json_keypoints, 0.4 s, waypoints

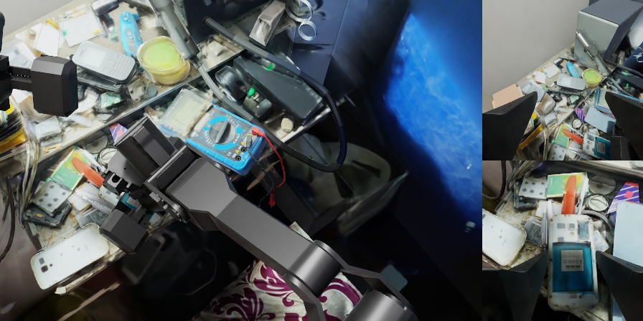R 276 206 30, 9 57 -82, 94 -32 -11, 57. L 353 317 279, 77 3 -63, 2 -100 -2, 86. Camera 61 -9 785, 38 7 -92, 18 -98 0
{"right": {"points": [265.2, 137.7, 128.0, 240.2, 218.2, 34.4, 312.6, 193.9, 25.7]}, "left": {"points": [260.4, 313.9, 355.4, 354.1, 264.1, 278.3, 352.2, 370.0, 280.4]}}

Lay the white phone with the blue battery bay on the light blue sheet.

{"right": {"points": [265.2, 137.0, 134.7, 243.1, 216.6, 40.8, 309.9, 194.1, 32.8]}}
